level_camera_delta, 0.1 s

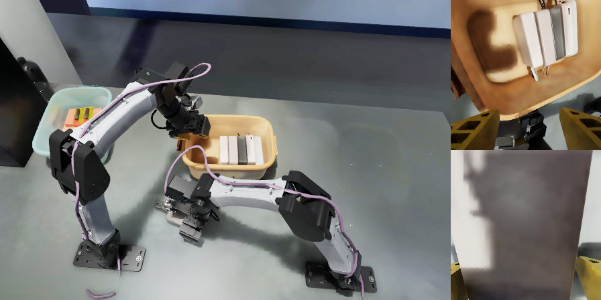R -65 845 315, -15 99 6, 36 0 93, 94. L -71 657 508, 42 90 5, 89 -41 -19, 58. Camera 863, 2 82 57, 100 -3 0

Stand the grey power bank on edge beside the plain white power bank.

R497501498500501501496 L500504498499500500499
